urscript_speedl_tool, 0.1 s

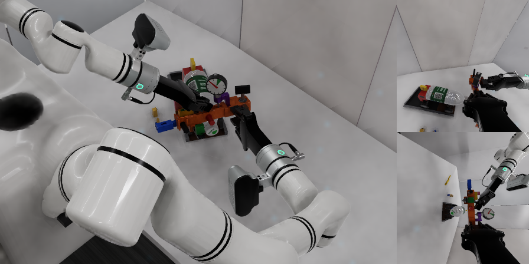R 80 840 780, -38 18 91, -7 -98 17, 25. L 15 827 802, 77 62 15, 33 -19 -92, 8. Camera 1012, 0 75 66, 100 0 0

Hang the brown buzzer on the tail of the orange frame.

speedl(in_tool([0.003, -0.002, 0.011, 0.00, 0.00, 0.00]), a=5) # right
rq_move(255) # right
speedl(in_tool([0.000, 0.000, 0.000, 0.00, 0.00, 0.00]), a=5) # left
rq_move(255) # left
